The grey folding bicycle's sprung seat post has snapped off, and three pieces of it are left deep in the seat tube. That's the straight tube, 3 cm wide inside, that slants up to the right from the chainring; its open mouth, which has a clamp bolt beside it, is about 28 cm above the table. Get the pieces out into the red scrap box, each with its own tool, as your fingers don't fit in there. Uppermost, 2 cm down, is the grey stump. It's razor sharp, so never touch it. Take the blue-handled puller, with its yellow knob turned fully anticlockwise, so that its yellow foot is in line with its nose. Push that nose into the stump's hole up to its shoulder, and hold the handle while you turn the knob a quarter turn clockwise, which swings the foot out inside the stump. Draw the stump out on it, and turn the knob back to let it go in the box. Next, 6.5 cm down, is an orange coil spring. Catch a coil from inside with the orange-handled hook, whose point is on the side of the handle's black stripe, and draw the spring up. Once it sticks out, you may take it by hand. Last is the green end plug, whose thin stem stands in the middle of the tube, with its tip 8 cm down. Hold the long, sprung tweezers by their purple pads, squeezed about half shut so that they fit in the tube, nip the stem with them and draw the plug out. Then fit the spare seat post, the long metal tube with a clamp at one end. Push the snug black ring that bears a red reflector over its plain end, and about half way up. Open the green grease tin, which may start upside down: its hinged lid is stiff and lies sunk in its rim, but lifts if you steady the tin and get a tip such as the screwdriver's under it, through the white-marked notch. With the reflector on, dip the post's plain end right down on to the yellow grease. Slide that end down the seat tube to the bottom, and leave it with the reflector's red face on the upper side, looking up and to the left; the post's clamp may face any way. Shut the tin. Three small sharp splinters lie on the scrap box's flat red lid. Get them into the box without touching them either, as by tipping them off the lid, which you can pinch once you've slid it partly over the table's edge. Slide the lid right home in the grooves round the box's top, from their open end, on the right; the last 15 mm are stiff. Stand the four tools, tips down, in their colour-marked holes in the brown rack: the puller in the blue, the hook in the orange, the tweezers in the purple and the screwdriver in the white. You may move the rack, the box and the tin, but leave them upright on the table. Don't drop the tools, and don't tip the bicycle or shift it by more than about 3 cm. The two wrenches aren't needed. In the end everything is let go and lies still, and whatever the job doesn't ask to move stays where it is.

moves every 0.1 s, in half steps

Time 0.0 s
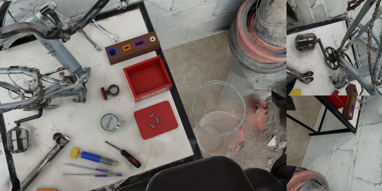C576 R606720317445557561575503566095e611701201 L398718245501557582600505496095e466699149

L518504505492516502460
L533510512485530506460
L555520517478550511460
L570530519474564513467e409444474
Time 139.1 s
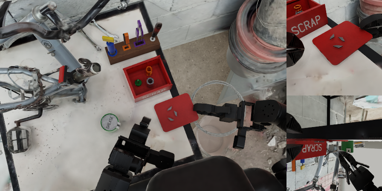C576 R546761302401501516499400500020e632694252 L503749289526577559470564429000e434706186

R470496504 L399428524508528498500
R486496504500500500481 L383454574512520502500
R493498501502500501481 L399486601508512502500
R500498500502500501488 L423526615504502500500e501510563
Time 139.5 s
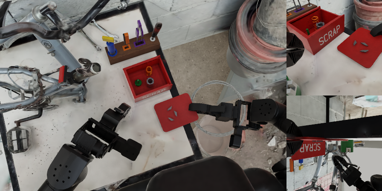C576 R543760303401500515500400500004e630695252 L484743302535574558462568437000e419695193

L443540622508494498500e529530567
L473542588505492496500
L482532561503494499500
L496516528
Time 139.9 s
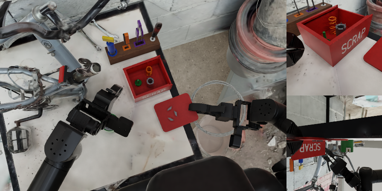C576 R543760303401500515500400500004e630695252 L479750318534571562466570438000e423700202

L499504511
hold
hold
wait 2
R500482500
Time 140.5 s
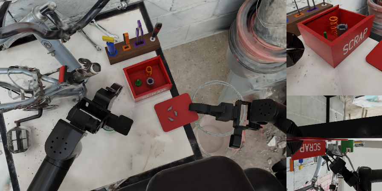C576 R543760303401500515500400500004e630695252 L479750319534571562466571438000e424700203

R500464500
R499432502
R496414502
R489416519
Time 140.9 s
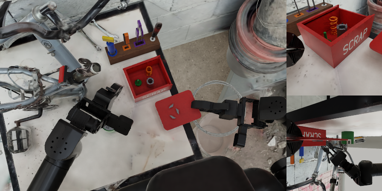C576 R543750303401501516499400500004e637688250 L479750319534571562466571438000e424700203

R482428536
R474456563
R467478583
R463490594
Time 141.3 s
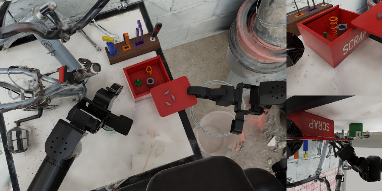C576 R538741315401501515499400500004e634689257 L479750319534571562466571438000e424700203

R463492594
R463494594
R463494594
R471488571504502493497
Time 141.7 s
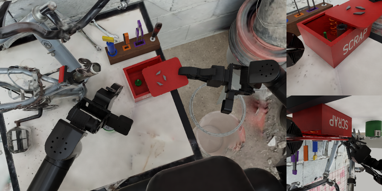C576 R531741333401502515498400500004e624693268 L479750319534571562466571438000e424700203

R479482550505502487497
R488474521509500480497
R491466508514498476497
R492460498513498473497
